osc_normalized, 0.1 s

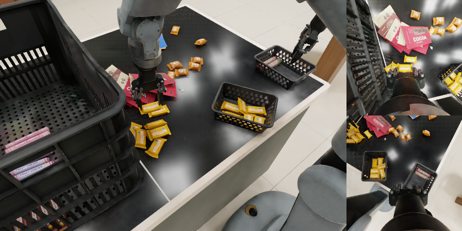R 344 -204 137, 18 11 -98, 50 -87 -1, 43. L 502 292 78, 3 0 -100, -24 -97 0, 58. Camera 51 535 626, 52 -39 -76, -60 -80 0

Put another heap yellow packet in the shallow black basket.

[0.000, 0.000, 0.000, 0.000, 0.000, 0.000, 0.14, -0.006, 0.001, -0.015, 0.000, 0.005, 0.000, 0.16]
